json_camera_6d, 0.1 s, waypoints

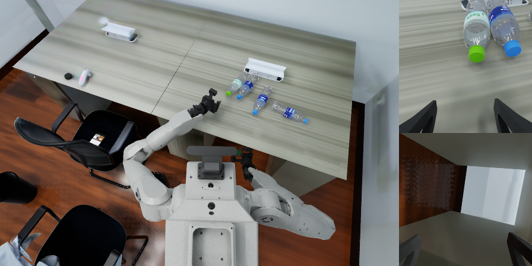R 311 114 1438, 3 -63 78, -1 -78 -63, 89. L 101 -205 1319, 53 -44 73, 81 51 -29, 60. Camera 1142, -2 -47 -88
{"right": {"position": [0.311, 0.114, 1.438], "rotation": [-0.999, -0.010, 0.034, -0.014, -0.779, -0.627], "gripper": 0.089}, "left": {"position": [0.101, -0.205, 1.319], "rotation": [0.244, -0.742, -0.624, 0.812, 0.508, -0.287], "gripper": 0.060}}

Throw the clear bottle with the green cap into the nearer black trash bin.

{"right": {"position": [0.311, 0.115, 1.438], "rotation": [-0.999, -0.010, 0.034, -0.014, -0.780, -0.626], "gripper": 0.089}, "left": {"position": [0.131, -0.223, 1.328], "rotation": [0.250, -0.742, -0.622, 0.796, 0.523, -0.305], "gripper": 0.061}}
